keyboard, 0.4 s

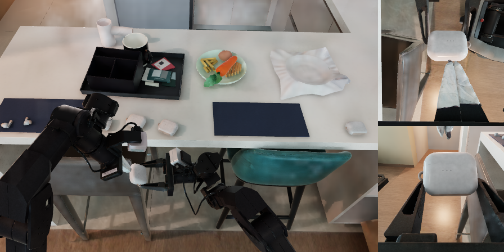R -111 721 376, -99 -9 -14, -13 -1 99, 59. L -146 663 368, 40 91 7, 17 0 -99, 0. Camera 751, 2 79 61, 100 -2 0

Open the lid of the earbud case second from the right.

R> a7 f2 s2 q1 j1 x40
